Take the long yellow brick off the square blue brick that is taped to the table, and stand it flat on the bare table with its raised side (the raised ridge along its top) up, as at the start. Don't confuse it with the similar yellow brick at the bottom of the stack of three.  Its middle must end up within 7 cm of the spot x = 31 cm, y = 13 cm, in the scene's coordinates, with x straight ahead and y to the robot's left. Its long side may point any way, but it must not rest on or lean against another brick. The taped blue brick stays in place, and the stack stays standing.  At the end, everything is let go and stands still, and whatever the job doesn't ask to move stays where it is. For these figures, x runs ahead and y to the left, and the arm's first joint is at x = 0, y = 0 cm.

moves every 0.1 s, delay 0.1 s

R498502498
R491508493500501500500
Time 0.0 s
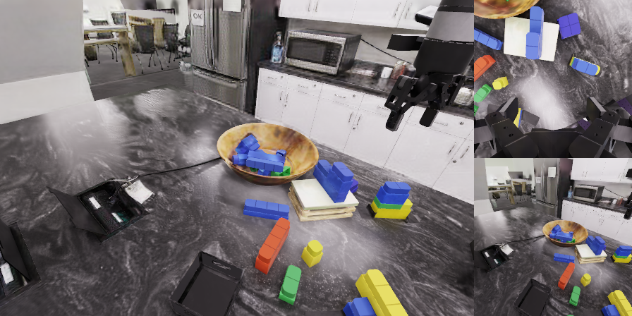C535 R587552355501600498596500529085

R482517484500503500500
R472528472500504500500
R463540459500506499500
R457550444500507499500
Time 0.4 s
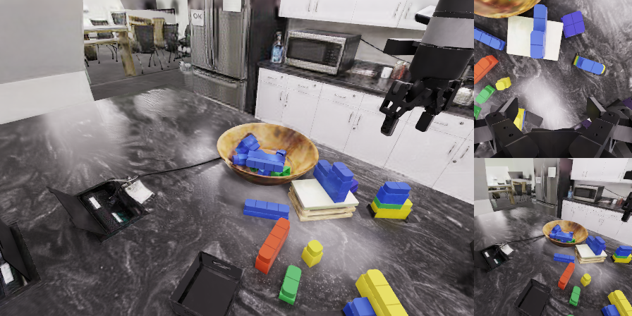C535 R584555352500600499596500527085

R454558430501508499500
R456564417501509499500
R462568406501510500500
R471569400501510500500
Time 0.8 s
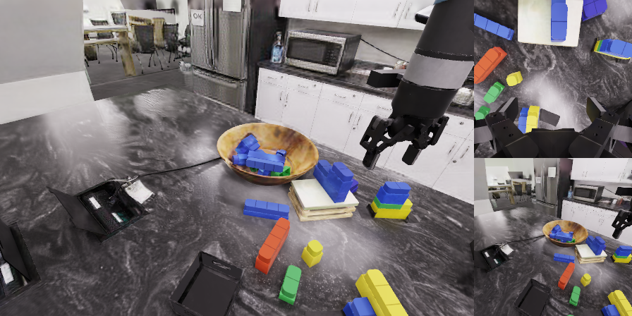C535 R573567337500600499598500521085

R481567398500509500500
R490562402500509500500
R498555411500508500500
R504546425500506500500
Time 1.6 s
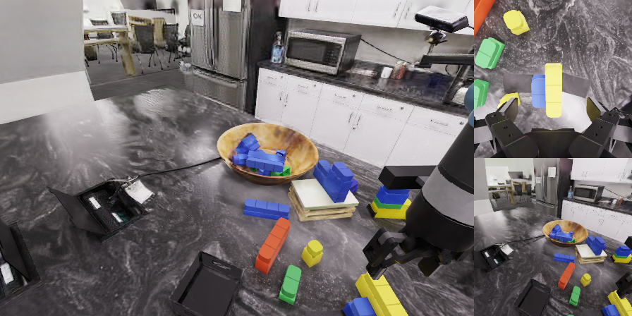C535 R567591298500600500600500508085

R503506494
R503504497
R503503498
R503503499
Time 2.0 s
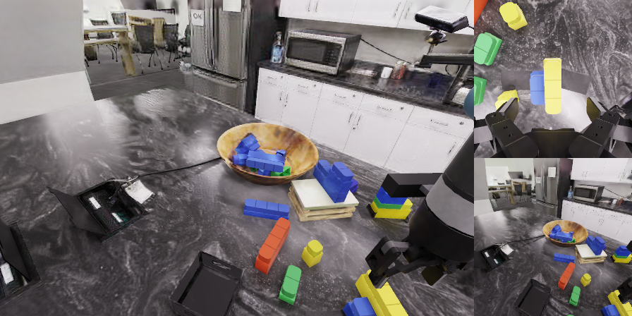C535 R568592296500600500600500507085

R502502499
hold
hold
hold
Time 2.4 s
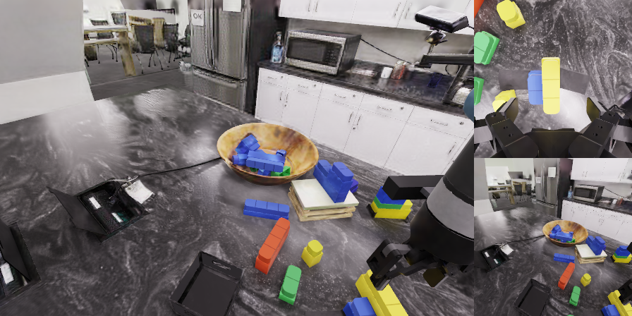C535 R568593296501600500600499507085

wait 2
R499505499500499500471
R499511498500499500471
R499517497500499501471
R500521496
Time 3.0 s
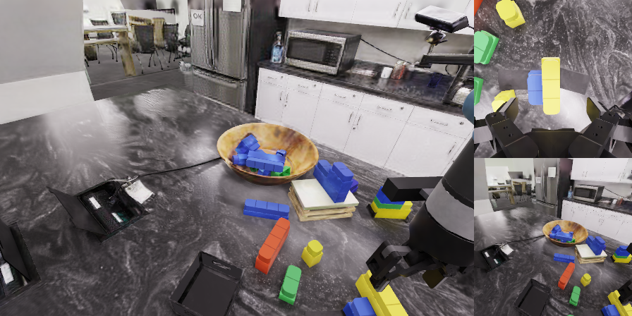C535 R568594296501600500600499508080

R500523495500499501481
R500524495500499500495
R500520495
R500521496500500500494
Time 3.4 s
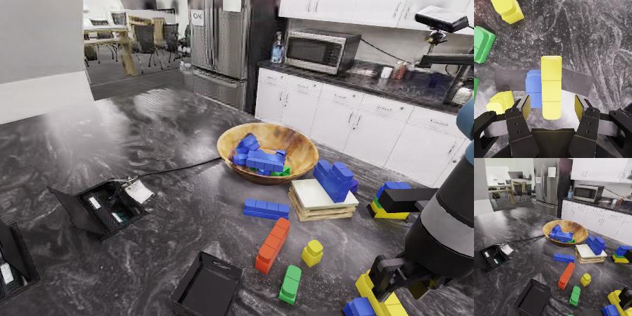C535 R568599295500600500600500508056

R500521497500500500494
R500522498500500500494
R500523498
R500520499
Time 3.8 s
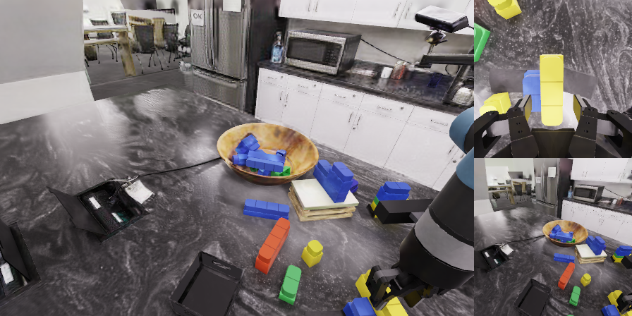C535 R568605294500600500600500509052

R500517499
R500514500
R500509500
R500505500
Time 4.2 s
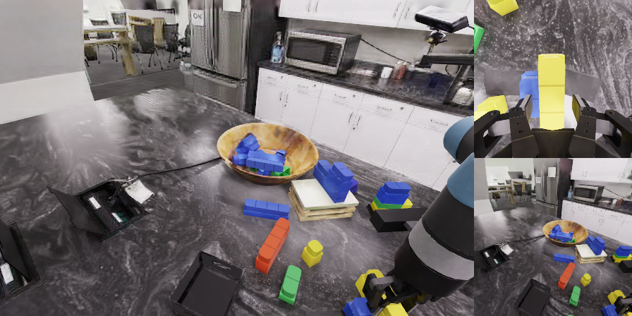C535 R568609294500600500600500509050

R500501500500500500460
R499498500500500500460
R499496500500500500460
R499494500
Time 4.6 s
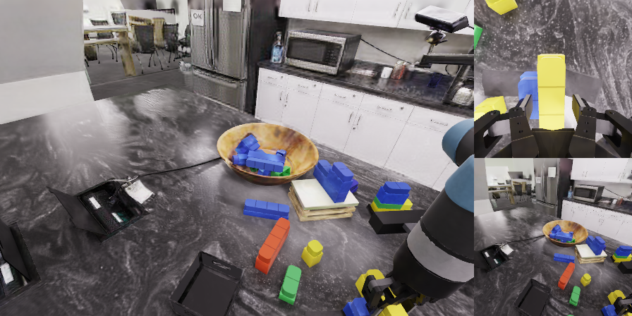C535 R568610294501600500600499509046

R499491500500500500460
R499489500500500500472
R499484500500500501471
R500480500500500501471
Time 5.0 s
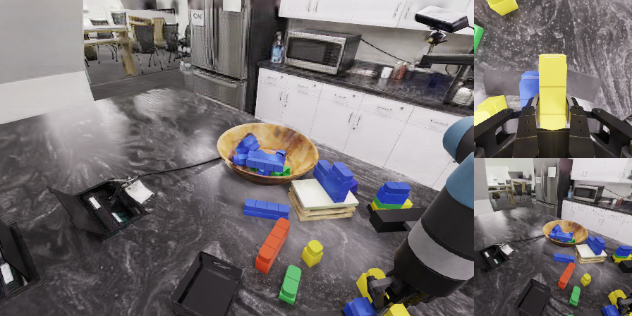C535 R568608294501600500600499509029

R500477500
R500475500
R500474500
R499473500
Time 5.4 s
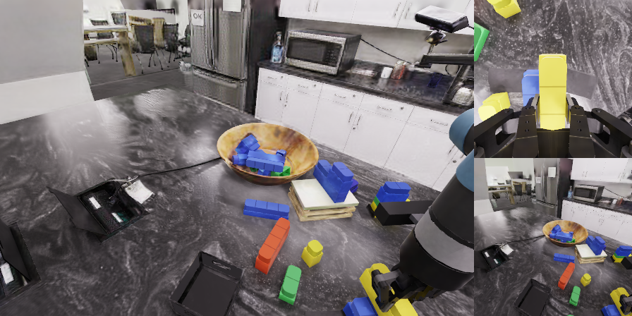C535 R568604294500600500600500509029

R499474500
R499479500
R499485500
R498490500
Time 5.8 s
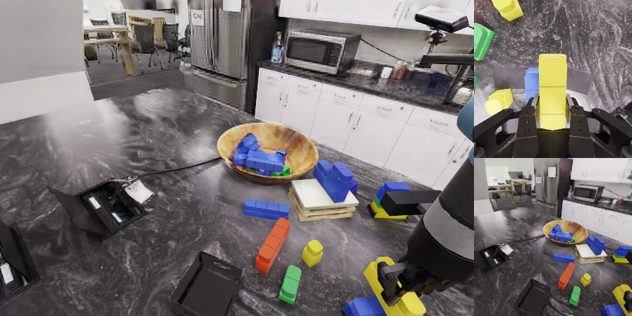C535 R569598294500600500600500509029

R498494500
R498496500
R498497500
R499498500
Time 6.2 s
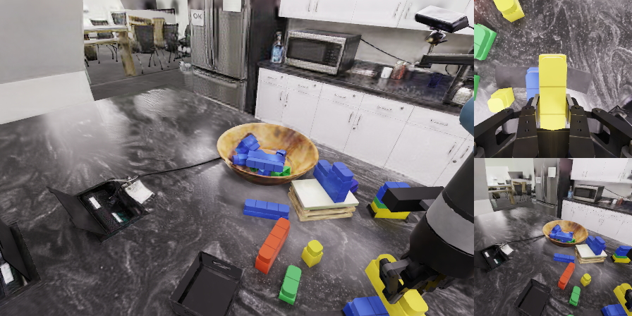C535 R568597294500600500600500509029

hold
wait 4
R501503509
R505509530
R513517558
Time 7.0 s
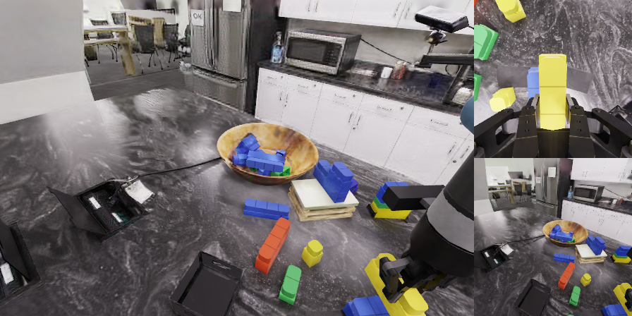C535 R568596294500600500600500509029

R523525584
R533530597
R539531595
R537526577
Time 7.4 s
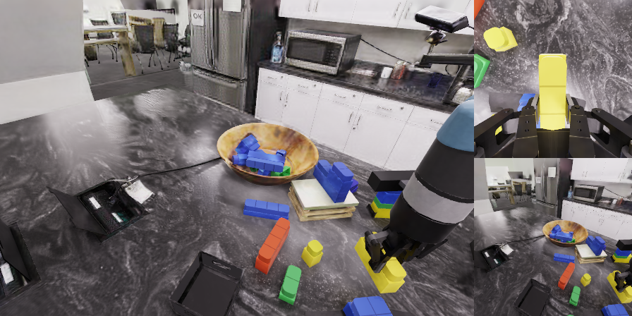C535 R572601312500600500600500509029

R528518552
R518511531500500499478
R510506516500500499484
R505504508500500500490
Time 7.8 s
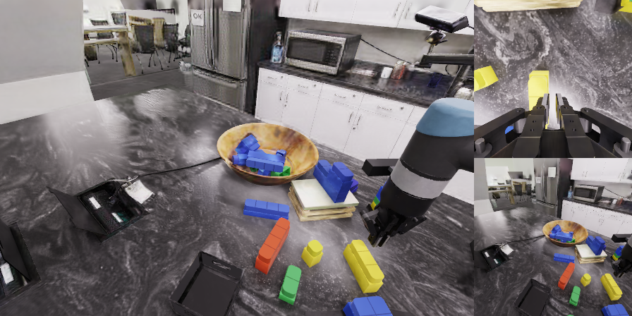C535 R579606326500600500600500509006

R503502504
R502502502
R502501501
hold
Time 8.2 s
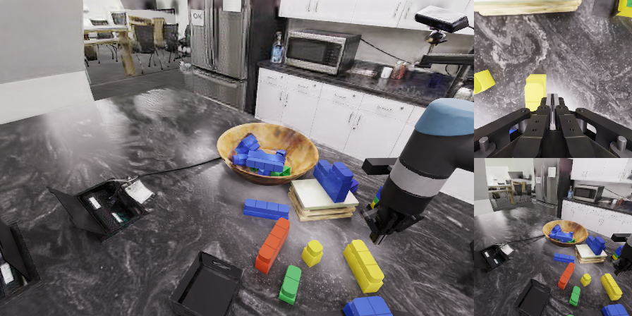C535 R579607328500600500600500509001

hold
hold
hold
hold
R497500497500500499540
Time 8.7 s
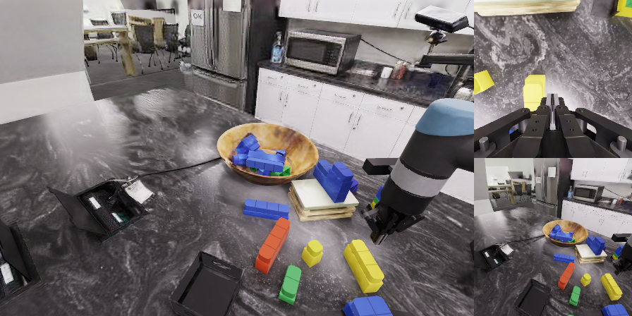C535 R580607328500600500600500509001

R494500494500501499540
R492499492500501499540
R491499491500501500540
R491499491500500500540
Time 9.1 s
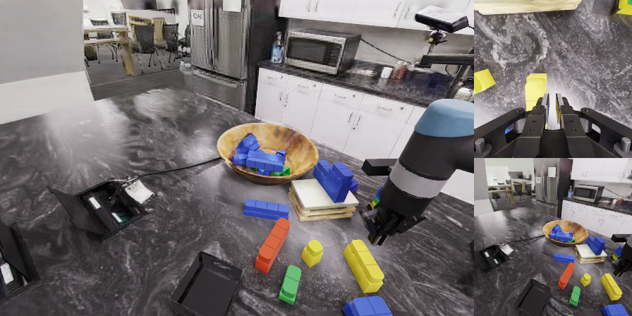C535 R579607327500600500600500508018

R492499491500500500531
R492500492500500500517
R492500492500500500515
R493500493500500500510
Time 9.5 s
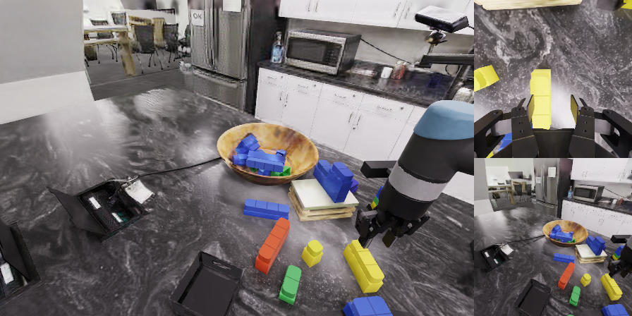C535 R577607325500600500600500508050

R493499493
R494499494
R494499495
R495500495
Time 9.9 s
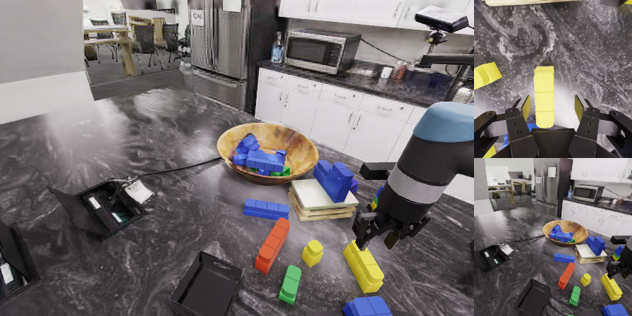C535 R576607323500600500600500508056

R495500496
R495500496
R495500496
R495499496
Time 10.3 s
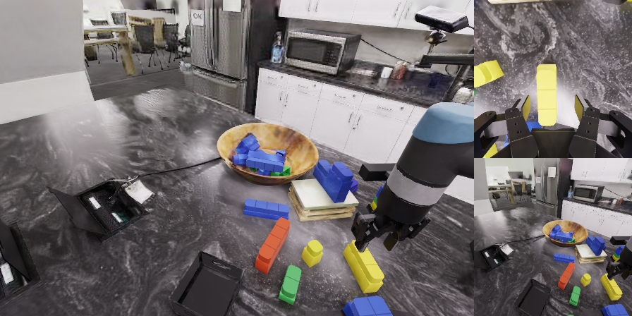C535 R575607322500600500600500508056

R496499496
R496499496
R496500496
R496500496
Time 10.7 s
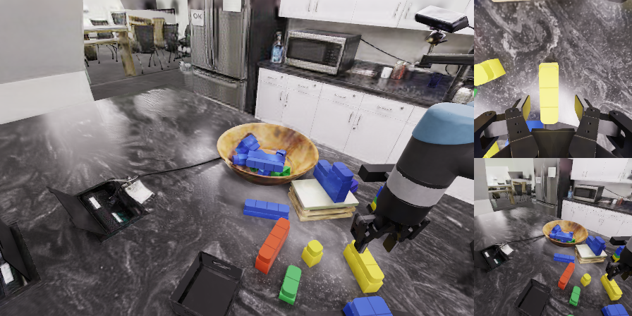C535 R574606322500600500600500508056

R496500496
R496500497
R496500497
R497500498
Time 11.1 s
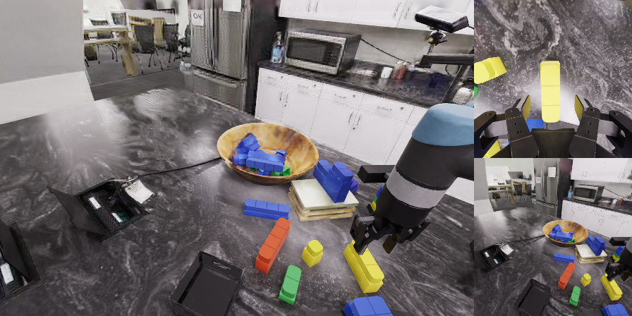C535 R574606321500600500600500508056

R497500498
R498500499
R498500499
hold
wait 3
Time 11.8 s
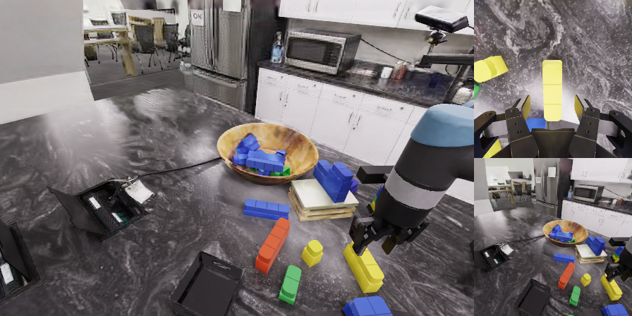C535 R573606320500600500600500508056

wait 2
R501505500
R501510500
R501516500
R502520499
R502523499
R502523499
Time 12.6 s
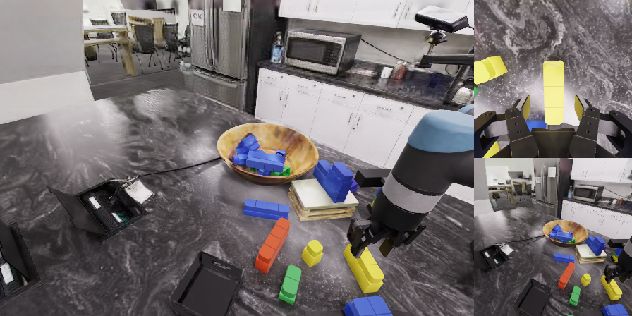C535 R573609320500600500600500508056

R502524499500500499494
R502524499500500499494
R502524499500500499494
R502520500
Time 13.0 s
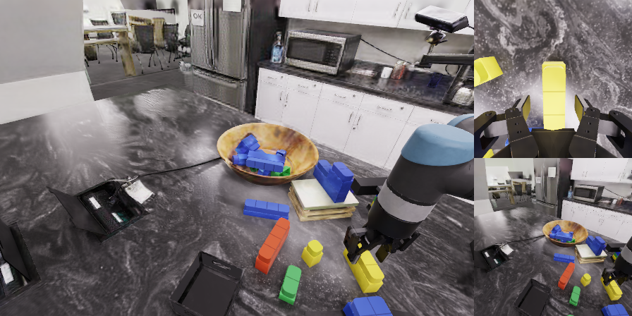C535 R573615320500600500600500508055

R502517500500500500495
R502514500
R502509500
R502506500
